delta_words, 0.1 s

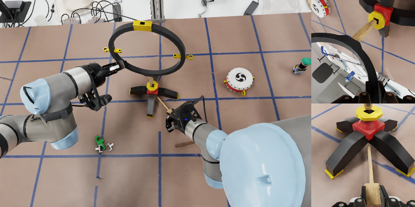R 14 779 293, -44 67 60, 81 1 59, 24. L -152 574 400, 52 56 65, -80 59 13, 15. Camera 806, -6 92 40, 100 7 0

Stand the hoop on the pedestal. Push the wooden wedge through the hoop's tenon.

R right 0 tipaway 0 close 24 L left 1 down 10 tipaway 0 close 15
